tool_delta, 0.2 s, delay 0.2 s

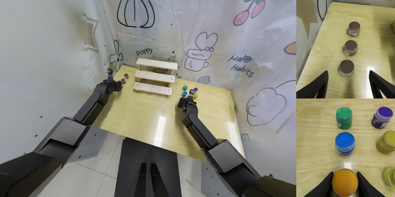R 279 546 287, 23 65 73, 95 0 -30, 34. L -223 488 392, 9 64 77, 99 0 -12, 59. Base. Camera 573, 1 88 48, 100 -1 0

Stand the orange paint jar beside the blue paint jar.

R498500502500500501494 L500500500500500500501 B500500500
